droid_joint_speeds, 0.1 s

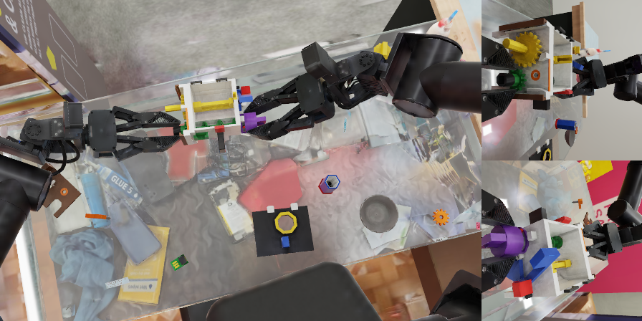R joints 73 -133 -34 -98 -84 -18 38, 417 -63 50, -2 87 -49, 97 -10 -23, 39. L joints -54 51 -76 -75 54 -19 -66, 436 92 52, -11 -95 -28, -99 12 -1, 25. Camera 167 23 961, 20 -5 -98, -24 -97 0

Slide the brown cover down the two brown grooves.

[0.00, 0.00, 0.00, 0.00, 0.00, 0.00, 0.00, 1.00, -0.02, 0.16, 0.06, 0.12, 0.13, -0.09, -0.32, 0.71]
